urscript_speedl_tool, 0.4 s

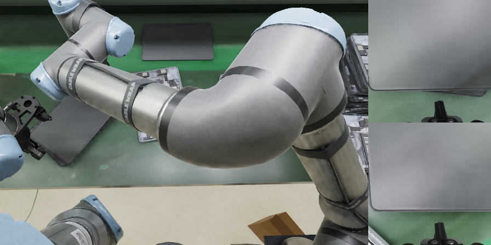R -246 699 467, 1 100 0, -84 1 55, 0. L -405 700 222, 0 100 0, 84 0 -54, 0. Camera 747, 1 91 41, 100 -1 0

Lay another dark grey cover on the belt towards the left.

speedl(in_tool([0.003, 0.001, 0.021, 0.00, 0.00, -0.01]), a=5) # right
rq_move(255) # right
speedl(in_tool([-0.002, 0.002, 0.022, 0.00, 0.00, 0.00]), a=5) # left
rq_move(254) # left
